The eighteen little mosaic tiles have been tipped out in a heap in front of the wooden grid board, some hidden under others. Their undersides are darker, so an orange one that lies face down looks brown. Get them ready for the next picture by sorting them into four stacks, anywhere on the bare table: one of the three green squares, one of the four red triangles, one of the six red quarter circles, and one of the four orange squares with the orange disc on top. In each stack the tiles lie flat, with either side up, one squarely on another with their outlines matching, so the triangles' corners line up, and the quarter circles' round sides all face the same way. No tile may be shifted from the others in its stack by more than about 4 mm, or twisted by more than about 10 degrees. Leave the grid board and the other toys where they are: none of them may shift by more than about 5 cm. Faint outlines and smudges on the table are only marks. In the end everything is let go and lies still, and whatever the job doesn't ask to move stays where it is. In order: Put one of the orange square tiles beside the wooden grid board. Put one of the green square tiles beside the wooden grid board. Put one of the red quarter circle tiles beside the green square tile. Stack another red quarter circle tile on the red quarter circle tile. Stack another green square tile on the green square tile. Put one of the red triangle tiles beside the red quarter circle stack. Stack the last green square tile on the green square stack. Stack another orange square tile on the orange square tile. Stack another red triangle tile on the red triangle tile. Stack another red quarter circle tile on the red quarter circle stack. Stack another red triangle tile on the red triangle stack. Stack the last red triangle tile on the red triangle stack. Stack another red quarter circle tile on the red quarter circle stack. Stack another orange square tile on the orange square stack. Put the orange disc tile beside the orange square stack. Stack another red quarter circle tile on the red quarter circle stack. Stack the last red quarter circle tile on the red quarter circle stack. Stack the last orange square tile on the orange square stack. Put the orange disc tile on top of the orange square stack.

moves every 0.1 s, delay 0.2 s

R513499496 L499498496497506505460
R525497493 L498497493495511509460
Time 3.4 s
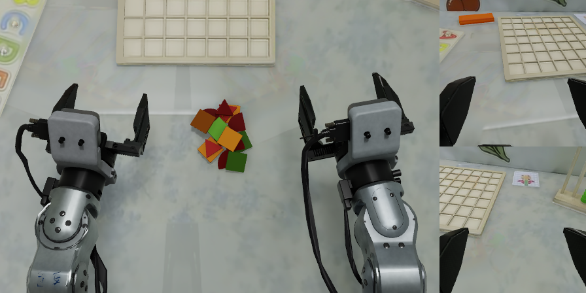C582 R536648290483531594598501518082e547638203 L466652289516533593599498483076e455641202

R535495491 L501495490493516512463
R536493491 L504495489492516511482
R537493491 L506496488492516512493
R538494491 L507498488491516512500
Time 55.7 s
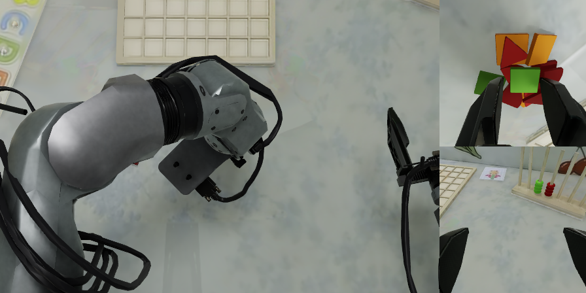C582 R561645283483531594598501517082e556634197 L501669279490599513431484570031e474594264

hold
hold
L500500500500500499484
L500500501500500499484
L500500500500500499491
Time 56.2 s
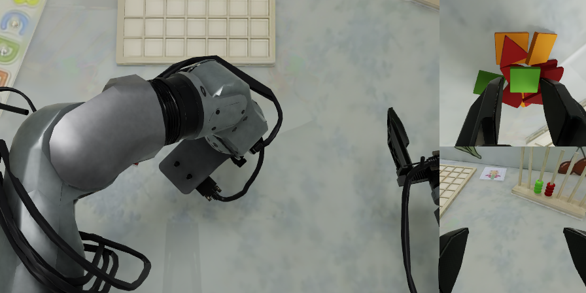C582 R561645283483531594598501517082e556634197 L501669280491599514431483570024e474594264

L500500500500501500492
L500500499500501500492
L500500500500500500492
hold
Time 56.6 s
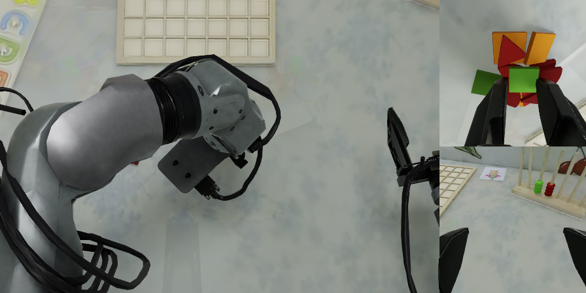C582 R561645283483531594598501517082e556634197 L501669280491599514431484570024e474594264

L501492499
L501485498
L494481499499493498490
L486483500499486497490
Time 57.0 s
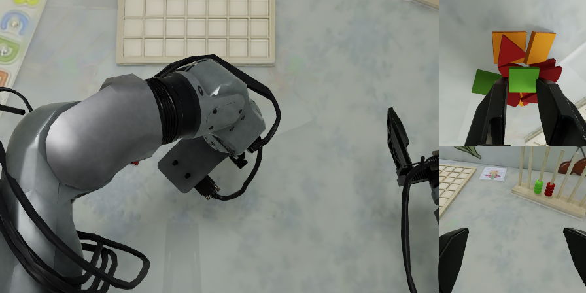C582 R561645283483531594598501517082e556634197 L501667280491599514431484570024e472593264

L474487501499483496490
L468490502499484496490
L471493501499488497490
L470496502499489498490
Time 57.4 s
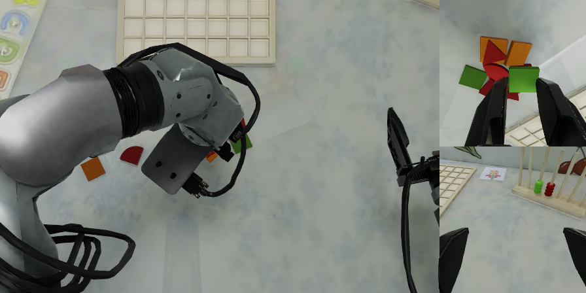C582 R561645283483531594598501517082e556634197 L492663280492599511419488557024e464589263

L467497502499489498490
L463498503499488498490
L464501502499489498490
L468503501499490498490
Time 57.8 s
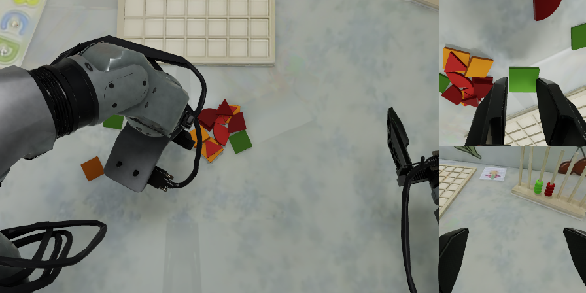C582 R561645283483531594598501517082e556634197 L480661282494599509410490543024e453587261

L472504501499491499490
L479503501499493499490
L483504501498492499490
L485505502499490499490
